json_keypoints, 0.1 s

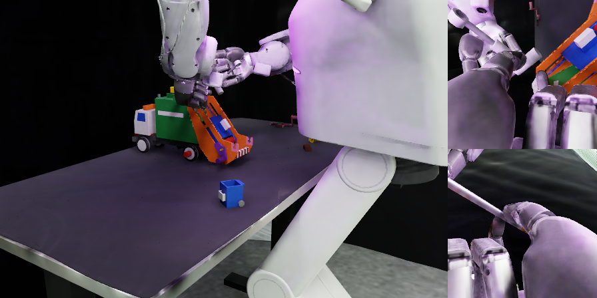R 444 26 277, 7 99 12, -76 -3 64, 4, tips -34 -88 193, -31 -98 191, -18 -75 99, 1 -78 91, 19 -87 80. L 387 57 212, -18 -93 -33, 76 9 -65, 23, tips -43 80 196, -41 110 196, -17 75 101, 3 76 93, 21 82 84. Camera -227 922 338, 54 -80 -26, -83 -56 0
{"right": {"points": [435.9, -93.0, 262.1, 453.1, 26.2, 268.7, 434.4, 25.5, 284.5], "thumb": [-34.1, -88.4, 192.8], "index": [-31.4, -98.1, 191.2], "middle": [-17.5, -74.8, 99.2], "ring": [1.1, -78.5, 90.6], "little": [19.3, -86.8, 80.1]}, "left": {"points": [408.2, 168.6, 251.9, 403.3, 59.2, 198.1, 370.6, 55.5, 226.2], "thumb": [-42.5, 79.5, 195.9], "index": [-40.6, 110.0, 195.7], "middle": [-16.6, 74.7, 100.7], "ring": [2.8, 75.6, 92.7], "little": [20.6, 82.5, 84.1]}}

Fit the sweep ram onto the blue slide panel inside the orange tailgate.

{"right": {"points": [435.9, -93.0, 262.1, 451.2, 26.2, 270.0, 436.0, 25.6, 282.9]}, "left": {"points": [409.4, 171.8, 253.1, 405.4, 62.6, 198.5, 370.9, 58.6, 228.1], "thumb": [-42.1, 80.4, 195.5], "index": [-40.3, 109.1, 195.3]}}
